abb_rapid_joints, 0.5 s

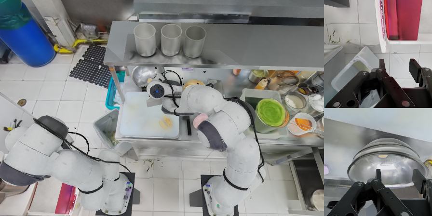R joints 37 23 -3 -113 -60 166 74, 594 120 185, 61 13 -78, -25 97 -2, 54. L joints 77 10 -12 -162 14 172 51, 168 620 6, 0 0 -100, 0 100 0, 43. Camera -97 39 1218, 46 1 -89, 3 -100 1
T_ROB_R: MoveAbsJ [36.9,23.4,-2.9,-112.8,-59.9,166.1,73.6], vmax, fine, tool0;
T_ROB_R: g_MoveTo 54.3;
T_ROB_L: MoveAbsJ [77.3,10.0,-11.6,-161.8,13.8,171.7,51.1], vmax, fine, tool0;
T_ROB_L: g_MoveTo 43.2;

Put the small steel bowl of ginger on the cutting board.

T_ROB_R: MoveAbsJ [21.6,7.1,8.8,-134.5,-30.5,163.0,24.0], vmax, fine, tool0;
T_ROB_R: g_MoveTo 45.8;
T_ROB_L: g_MoveTo 43.6;
